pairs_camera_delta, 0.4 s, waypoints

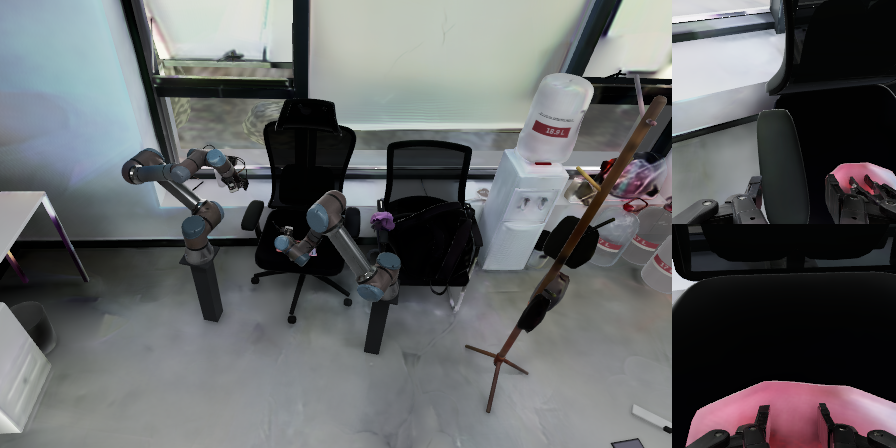R -254 109 2522, 7 5 100, 99 14 -8, 41. L -498 -189 2279, 19 40 90, 96 13 -26, 54. Camera 1932, 5 -73 -68

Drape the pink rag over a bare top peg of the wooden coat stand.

R: position x=+0 y=+4 z=+4 rotation rx=-0.1 ry=-0.1 rz=-0.2 grip=-1 | L: position x=+0 y=+0 z=+0 grip=+1
